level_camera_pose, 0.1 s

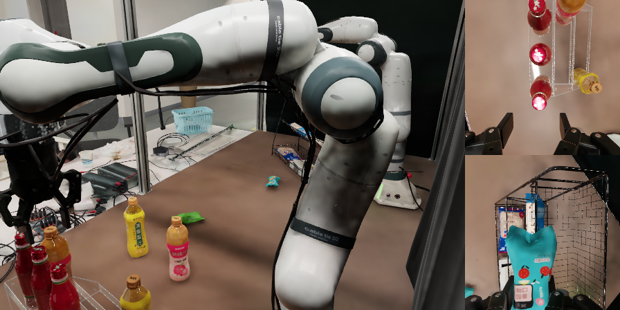R 343 308 1887, 26 96 8, 93 -28 25, 40. L -330 349 543, 2 100 -2, 65 0 76, 60. Camera 762, 0 35 94, 100 0 0
R586577722526596508593472525040 L417587386502600498565500576060

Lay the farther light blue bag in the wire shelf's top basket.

R595579726528596508590471532039
